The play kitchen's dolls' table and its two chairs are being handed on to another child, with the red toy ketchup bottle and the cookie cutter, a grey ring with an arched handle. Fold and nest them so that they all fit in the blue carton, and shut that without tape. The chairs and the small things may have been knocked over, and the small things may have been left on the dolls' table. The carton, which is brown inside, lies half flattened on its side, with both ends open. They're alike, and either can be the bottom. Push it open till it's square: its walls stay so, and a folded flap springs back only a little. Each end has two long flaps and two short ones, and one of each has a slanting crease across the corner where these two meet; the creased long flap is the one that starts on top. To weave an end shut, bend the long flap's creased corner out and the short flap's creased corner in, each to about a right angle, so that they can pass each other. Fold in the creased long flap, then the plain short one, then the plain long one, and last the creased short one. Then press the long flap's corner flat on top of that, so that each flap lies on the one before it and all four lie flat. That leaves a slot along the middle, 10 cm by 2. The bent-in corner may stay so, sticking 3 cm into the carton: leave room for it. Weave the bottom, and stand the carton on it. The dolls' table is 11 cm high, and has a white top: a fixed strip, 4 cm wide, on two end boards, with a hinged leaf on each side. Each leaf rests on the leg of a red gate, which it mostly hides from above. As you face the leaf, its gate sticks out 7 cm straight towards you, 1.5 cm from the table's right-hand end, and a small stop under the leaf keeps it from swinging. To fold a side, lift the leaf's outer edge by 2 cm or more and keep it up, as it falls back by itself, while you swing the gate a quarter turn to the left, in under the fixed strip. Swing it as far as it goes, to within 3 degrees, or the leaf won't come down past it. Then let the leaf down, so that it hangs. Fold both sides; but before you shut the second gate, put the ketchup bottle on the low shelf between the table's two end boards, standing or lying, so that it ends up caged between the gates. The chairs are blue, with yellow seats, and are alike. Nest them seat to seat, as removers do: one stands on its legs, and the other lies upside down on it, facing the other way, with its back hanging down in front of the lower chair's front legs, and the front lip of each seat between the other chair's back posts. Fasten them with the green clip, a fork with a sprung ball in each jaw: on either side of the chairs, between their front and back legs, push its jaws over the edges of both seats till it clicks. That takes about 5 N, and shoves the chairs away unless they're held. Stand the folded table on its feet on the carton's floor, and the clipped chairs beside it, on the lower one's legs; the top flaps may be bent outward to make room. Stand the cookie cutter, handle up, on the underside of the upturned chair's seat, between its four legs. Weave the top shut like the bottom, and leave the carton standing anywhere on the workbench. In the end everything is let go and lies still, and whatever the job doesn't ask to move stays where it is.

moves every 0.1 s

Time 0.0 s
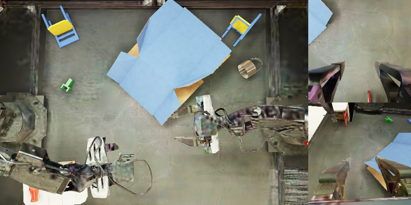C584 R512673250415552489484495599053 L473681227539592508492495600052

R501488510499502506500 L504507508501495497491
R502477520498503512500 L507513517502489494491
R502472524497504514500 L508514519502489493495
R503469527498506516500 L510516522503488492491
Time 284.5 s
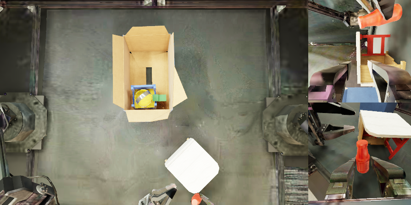C584 R531698195444534576577486563028 L516686205583499556501400498029

R510502512506507512490 L506496500
R510502512506507512490 L504494501
R508502510506505510490 L503494501
R507502509505504508490 L503493500
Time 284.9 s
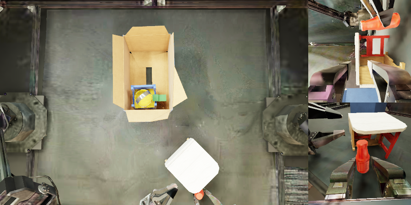C584 R534700200448524582583493555028 L517687205583499556501400498029

R505501508504503506490 L504493501
R504500507504503506490 L503494501
R504500507504503506490 L502495502
R504500508504504506490 L501496501
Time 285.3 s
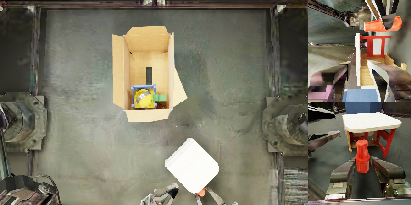C584 R535701202450518584586498552028 L517686205583499556501400498029

R503500507503503505490 L500496500
R502499505503502503490 L500496500
R502498502 L500496499
R502498501 L500496500
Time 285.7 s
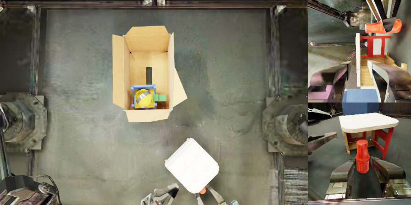C584 R535701203451516586587499550028 L517686205583499556501400498029

R501498500 L500496500
R501498500 L500497499
R501498500
R501498500
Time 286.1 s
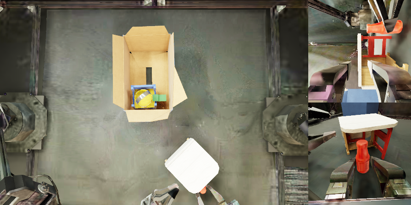C584 R536701204452515586587499549028 L517685205583499556500400498029

hold
hold
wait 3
L508501506
L517501511
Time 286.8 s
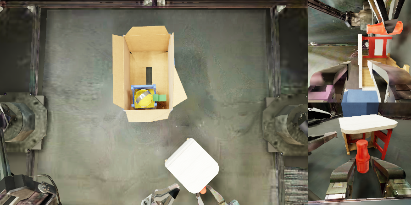C584 R536701204451514586587500549028 L519685206583499556500400499029

L522502515
L522504516
L516508511
L508510505
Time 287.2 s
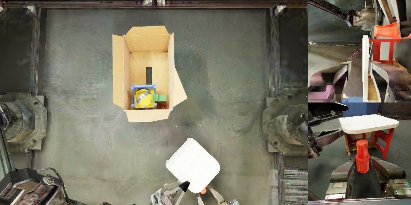C584 R536701204451514586587499549028 L525682211583499556498400500029

L502511501
L500511500
L500511499
L500511500502500502477
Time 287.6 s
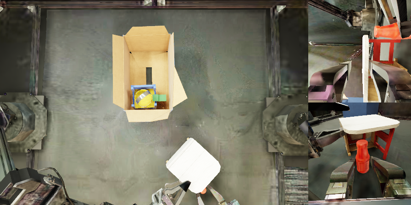C584 R536701204451514586587499549028 L526683211583499556499400500024

L500511500502500502477
L500508500501500501488
L500504500
L500502500
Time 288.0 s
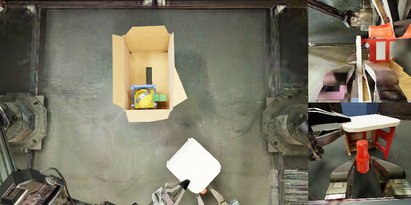C584 R536701204451514586587499549028 L526685211583499556500400498007

L499502500
hold
hold
L499499500494500495500
L499495501488500489500
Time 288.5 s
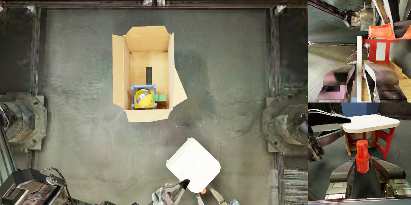C584 R536701204451514586587499549028 L526685211583498556496400503007

L499494501485500485500
L498494501484501484500
L498493501484501484500
L498493502484501484500
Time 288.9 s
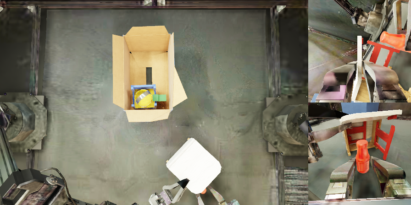C584 R536701204451514586587499549028 L525683211582494557476406524007

L497494503485500485500
L496494503485500485500
L496495504485500485500
L496495504485501485500
